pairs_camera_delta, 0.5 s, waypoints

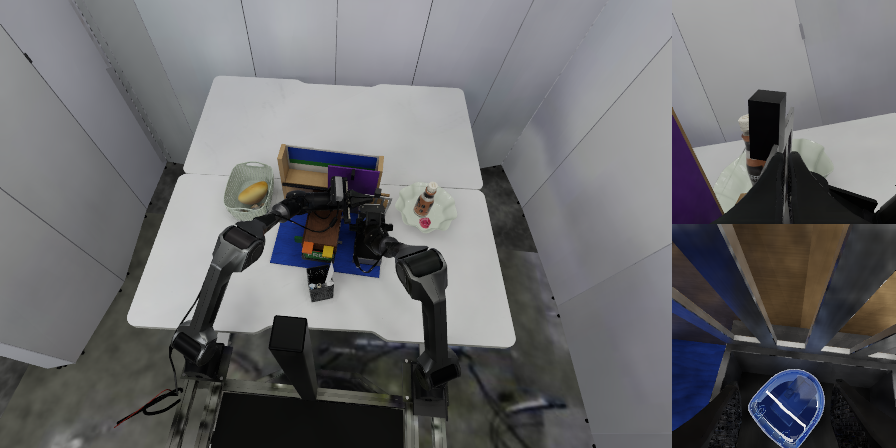R 115 -12 1211, -3 -31 95, 100 1 3, 46. L 99 -77 1050, 100 -5 8, 7 96 -28, 0. Camera 1065, 3 -52 -85

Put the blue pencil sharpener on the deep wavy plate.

R: position x=+0 y=+3 z=+5 rotation rx=-1.3 ry=-0.2 rz=-0.8 grip=+1 | L: position x=+0 y=+0 z=+0 rotation rx=+0.0 ry=-0.1 rz=+0.1
